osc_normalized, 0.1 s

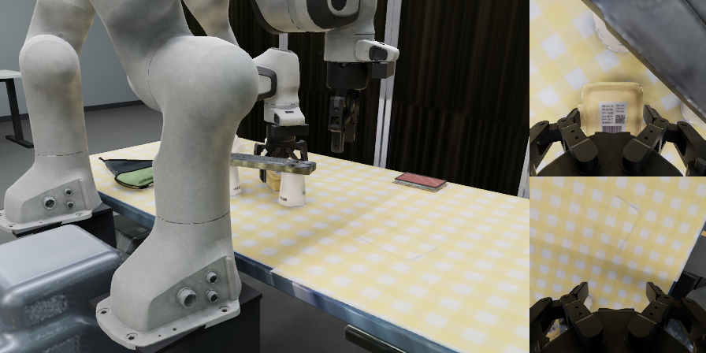R 340 -275 189, 0 0 -100, -93 -37 0, 85. L 466 9 24, -1 0 -100, -89 46 1, 85. Camera -360 -764 392, 67 68 -31, 71 -70 0

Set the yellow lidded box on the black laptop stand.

[0.000, 0.000, 0.000, 0.000, 0.000, 0.000, -1.00, 0.000, -0.003, 0.003, 0.004, -0.002, -0.001, -0.06]
